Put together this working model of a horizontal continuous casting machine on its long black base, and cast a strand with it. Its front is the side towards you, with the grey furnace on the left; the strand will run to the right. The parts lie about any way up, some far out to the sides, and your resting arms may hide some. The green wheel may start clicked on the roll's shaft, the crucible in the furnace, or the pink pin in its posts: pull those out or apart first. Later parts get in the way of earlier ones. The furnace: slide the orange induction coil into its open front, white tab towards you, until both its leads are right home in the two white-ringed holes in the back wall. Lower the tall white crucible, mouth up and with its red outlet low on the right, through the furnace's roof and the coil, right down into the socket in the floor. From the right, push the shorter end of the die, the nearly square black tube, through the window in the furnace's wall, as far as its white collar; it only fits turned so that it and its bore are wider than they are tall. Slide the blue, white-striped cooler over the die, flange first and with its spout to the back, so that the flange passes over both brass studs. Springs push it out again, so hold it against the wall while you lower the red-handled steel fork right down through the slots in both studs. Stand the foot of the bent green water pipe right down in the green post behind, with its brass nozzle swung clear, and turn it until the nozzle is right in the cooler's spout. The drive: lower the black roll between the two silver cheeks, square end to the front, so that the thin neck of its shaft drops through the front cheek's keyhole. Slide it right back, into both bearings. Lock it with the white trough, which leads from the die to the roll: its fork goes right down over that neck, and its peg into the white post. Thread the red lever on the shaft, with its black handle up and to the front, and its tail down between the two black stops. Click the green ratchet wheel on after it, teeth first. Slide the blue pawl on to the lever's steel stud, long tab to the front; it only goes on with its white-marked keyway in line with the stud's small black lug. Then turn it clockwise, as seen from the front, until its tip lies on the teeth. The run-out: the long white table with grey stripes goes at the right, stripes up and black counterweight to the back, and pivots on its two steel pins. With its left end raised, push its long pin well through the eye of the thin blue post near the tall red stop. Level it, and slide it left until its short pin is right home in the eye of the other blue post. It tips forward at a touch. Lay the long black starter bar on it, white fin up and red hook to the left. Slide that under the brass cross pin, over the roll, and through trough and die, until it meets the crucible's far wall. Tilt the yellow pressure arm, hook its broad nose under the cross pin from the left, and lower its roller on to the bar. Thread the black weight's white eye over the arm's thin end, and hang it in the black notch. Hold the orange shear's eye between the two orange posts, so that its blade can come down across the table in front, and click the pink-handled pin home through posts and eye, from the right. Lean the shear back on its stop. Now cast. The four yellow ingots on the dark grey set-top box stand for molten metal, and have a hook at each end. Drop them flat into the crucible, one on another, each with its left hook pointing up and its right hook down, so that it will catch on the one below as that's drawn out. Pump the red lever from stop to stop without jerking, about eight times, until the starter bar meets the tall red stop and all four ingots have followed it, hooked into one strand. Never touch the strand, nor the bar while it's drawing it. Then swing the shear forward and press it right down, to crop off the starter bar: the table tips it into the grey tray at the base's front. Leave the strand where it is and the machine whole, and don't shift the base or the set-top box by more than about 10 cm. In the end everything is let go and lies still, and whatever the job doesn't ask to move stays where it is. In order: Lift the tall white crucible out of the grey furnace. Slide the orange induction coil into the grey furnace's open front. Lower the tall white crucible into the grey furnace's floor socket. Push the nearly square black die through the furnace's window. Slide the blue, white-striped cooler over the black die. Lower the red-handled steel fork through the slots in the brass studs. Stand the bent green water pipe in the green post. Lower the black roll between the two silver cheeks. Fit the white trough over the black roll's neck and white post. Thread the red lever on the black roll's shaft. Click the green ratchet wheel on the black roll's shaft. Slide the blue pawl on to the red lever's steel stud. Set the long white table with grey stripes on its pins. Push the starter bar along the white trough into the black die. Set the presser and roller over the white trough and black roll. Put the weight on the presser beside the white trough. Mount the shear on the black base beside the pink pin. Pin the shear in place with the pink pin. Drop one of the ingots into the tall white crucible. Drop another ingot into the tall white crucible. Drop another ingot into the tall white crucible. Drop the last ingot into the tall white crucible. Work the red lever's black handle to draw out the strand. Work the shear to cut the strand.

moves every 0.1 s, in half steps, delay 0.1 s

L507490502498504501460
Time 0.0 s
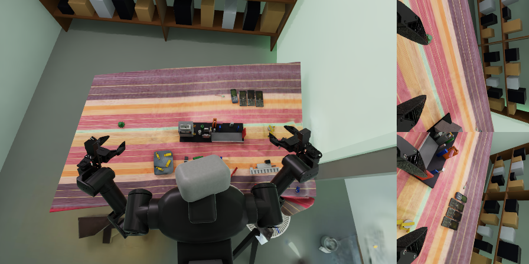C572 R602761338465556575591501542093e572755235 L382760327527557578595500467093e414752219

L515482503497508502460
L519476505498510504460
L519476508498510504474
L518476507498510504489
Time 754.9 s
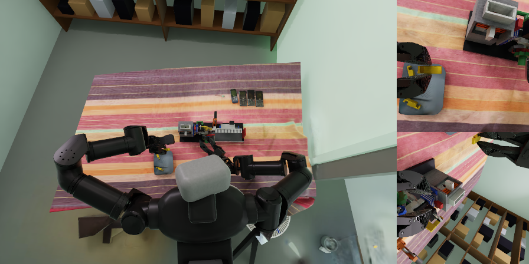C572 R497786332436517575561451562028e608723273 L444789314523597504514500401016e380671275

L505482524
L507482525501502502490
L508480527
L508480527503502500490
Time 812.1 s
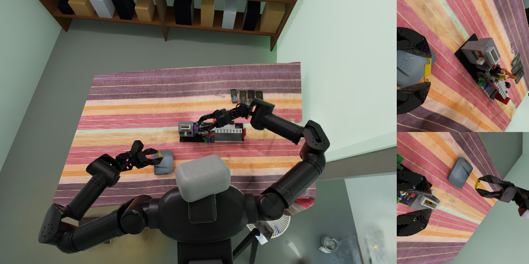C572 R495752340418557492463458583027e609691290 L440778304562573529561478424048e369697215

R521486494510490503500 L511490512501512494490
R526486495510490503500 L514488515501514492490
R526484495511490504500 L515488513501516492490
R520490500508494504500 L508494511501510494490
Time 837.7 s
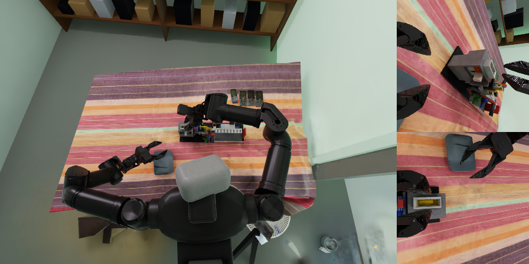C572 R473773348451587502506501600030e572688312 L441801323571548551559499419057e370699254

R501464502498508501500
R503464500498508501500
R501472502
R501472502500508503500
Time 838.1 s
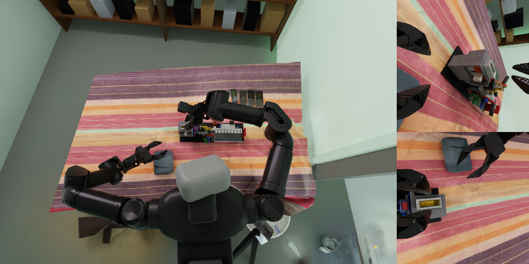C572 R473768348451587503511503599032e574686312 L441801323571548551559499419057e370699254

R504470499498512501500
R504466499497512502500
R502464499497512502500
R506464501498512501500
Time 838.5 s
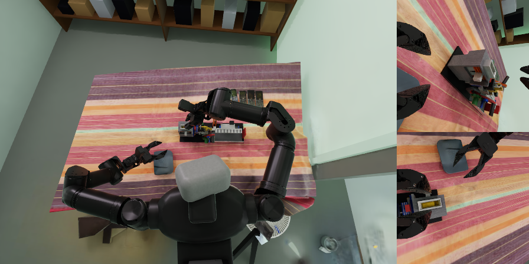C572 R475763347451587505519505598032e576685311 L441801323571548551559499419057e370699254

R503466500500510503500
R504468499498510504500
R506468498497512502500
R506466498497514502500
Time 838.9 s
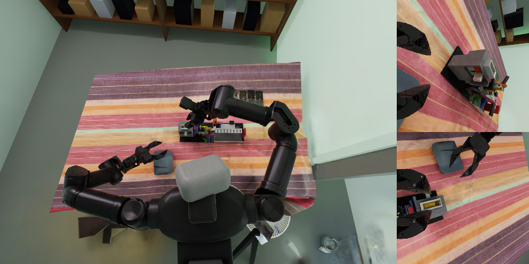C572 R476757346450586508527507596032e578684311 L441801323571548551559499419057e370699254

R506464498497512502500
R509466498498512501500
R506472501498510501500
R506474498498510501500
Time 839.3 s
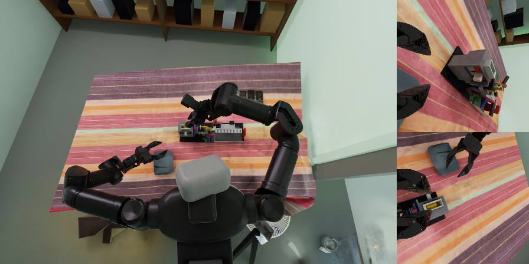C572 R478752346450586510536510593032e580682310 L441801323571548551559499419057e370699254

R512472496497514502500
R515470496497514502500
R515470496497514502500
R512472496498512501500
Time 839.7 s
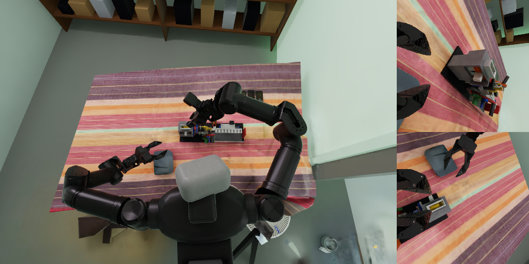C572 R480747344451586513545513589032e583681309 L441801323571548551559499419057e370699254

R515478493498512501500
R518482491497514502500
R524486489497516502500
R524488489497514502500
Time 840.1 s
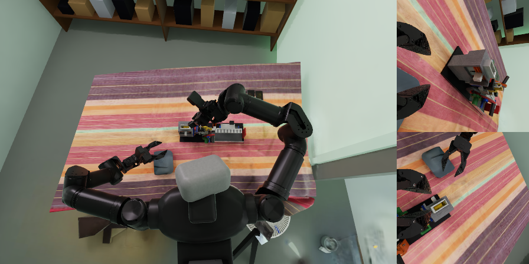C572 R484744343451586516553515583032e587681307 L441801323571548551559499419057e370699254

R522488489497512502500
R523492490497512502500
R523496487498512501500
R526500485497512500500
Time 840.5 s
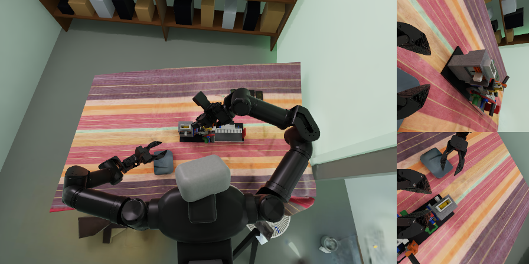C572 R489742341452585519561517577032e593681304 L441801323571548551559499419057e370699254

R525502483496510501500
R528500487497512502500
R525500486497510502500
R523500485496510501500
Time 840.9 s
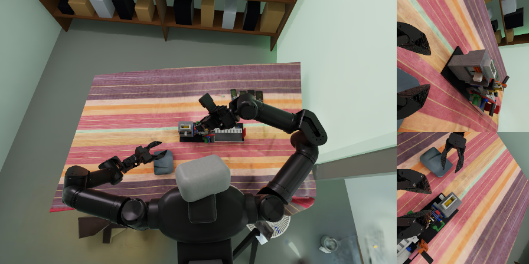C572 R494742338453585521567520572032e599681300 L441801323571548551559499419057e370699254

R525500486496512501500
R525500486497510502500
R526500485497510502500
R526500485497512500500
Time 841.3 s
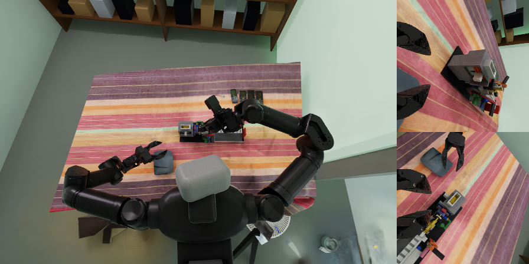C572 R499742336453586523572522565032e605682296 L441801323571548551559499419057e370699254

R525500486497512500500
R514500489498506501500
R516504491497508502500
R520506487497512502500
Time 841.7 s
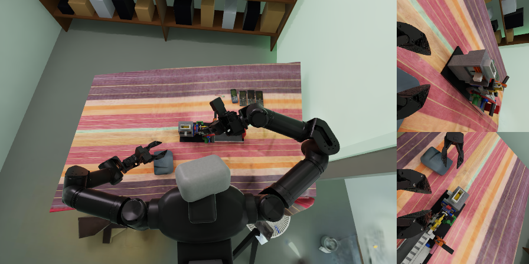C572 R504742334455586525577523560032e609682291 L441801323571548551559499419057e370699254

R526508485496512501500
R523510485496512501500
R523510487497514502500
R518508487497508502500
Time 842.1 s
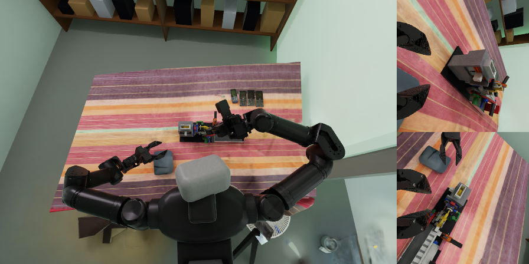C572 R509744332456586527582525551032e613683287 L441801323571548551559499419057e370699254

R514514489496508501500
R511520492496512501500
R514526489496514501500
R514526489496512501500
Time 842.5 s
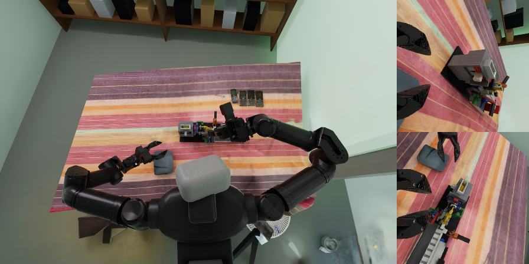C572 R512747330458586528586527544032e616685283 L441801323571548551559499419057e370699254

R514526489496512501500
R510516493498508501500
R507518492498508501500
R506524495497510502500
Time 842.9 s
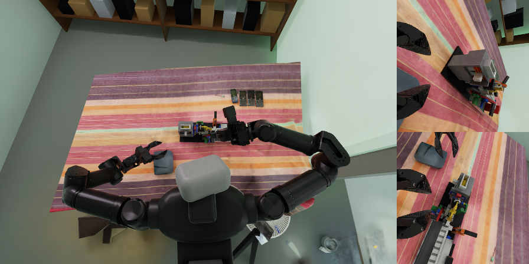C572 R514751329459586530589529537032e619687280 L441801323571548551559499419057e370699254

R508530491496512501500
R507530492496512501500
R507530492496510501500
R508530494496510501500
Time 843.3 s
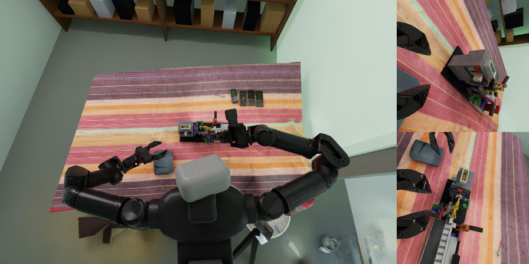C572 R516757328461587532591530528032e620689278 L441801323571548551559499419057e370699254

R508528494496512501500
R507530492496512501500
R505530494496510501500
R505530494497510502500
